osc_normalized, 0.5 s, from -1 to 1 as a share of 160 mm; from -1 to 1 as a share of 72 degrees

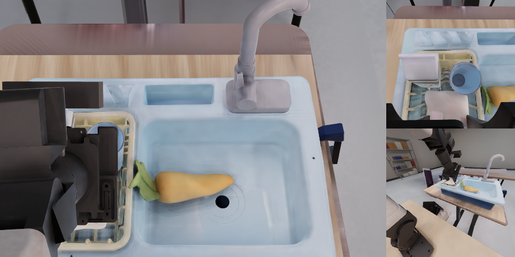R 348 16 95, 59 0 -81, 0 -100 0, 52. Camera 98 -117 686, 51 0 -86, 0 -100 0

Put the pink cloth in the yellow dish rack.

[-0.072, -0.003, -0.189, -0.002, 0.053, 0.007, -0.16]
